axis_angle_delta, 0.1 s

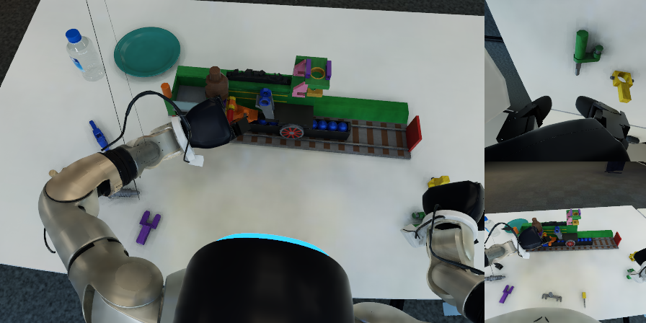R 229 -350 91, 2 -63 -78, 96 21 -15, 33, tips -16 58 133, -16 99 130, -51 38 63. L 372 93 92, 65 -19 -74, 8 -95 31, 12, tips 3 70 124, 4 89 130, 43 37 57. Camera -4 10 699, 44 6 -90, 14 -99 0

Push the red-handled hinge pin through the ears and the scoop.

right rotation: 0.96 -0.08 0.27 0.1; gripper: 4.0; thumb: 0.0 0.1 0.0; index: 0.0 0.0 0.0
left position: 0.7 0.0 0.2; rotation: -0.35 -0.78 0.52 0.6; gripper: 0.0; thumb: 0.0 0.0 0.0; index: 0.0 0.0 0.0
